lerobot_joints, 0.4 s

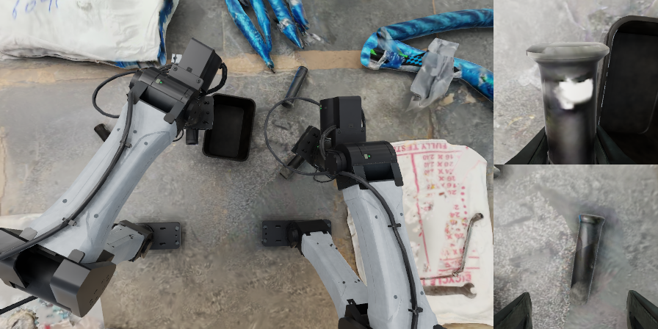R joints 5 69 56 -68 8 39, 219 -217 135, 18 -12 -98, -57 -82 -1, 63. L joints -27 95 78 -65 -3 -25, 298 70 129, 16 -1 -99, -4 -100 1, 29. Camera 150 7 714, 6 -11 -99, 0 -99 11
{"right_j1.pos": 4.6, "right_j2.pos": 68.5, "right_j3.pos": 56.4, "right_j4.pos": -67.9, "right_j5.pos": 7.7, "right_j6.pos": 38.5, "right_grip.pos": 64, "left_j1.pos": -27.2, "left_j2.pos": 94.6, "left_j3.pos": 77.9, "left_j4.pos": -64.7, "left_j5.pos": -3.2, "left_j6.pos": -24.6, "left_grip.pos": 30}

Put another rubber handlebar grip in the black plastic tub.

{"right_j1.pos": 5.8, "right_j2.pos": 68.8, "right_j3.pos": 51.2, "right_j4.pos": -65.2, "right_j5.pos": 8.1, "right_j6.pos": 46.2, "right_grip.pos": 60, "left_j1.pos": -34.5, "left_j2.pos": 98.5, "left_j3.pos": 82.9, "left_j4.pos": -65.5, "left_j5.pos": -4.3, "left_j6.pos": -28.5, "left_grip.pos": 17}
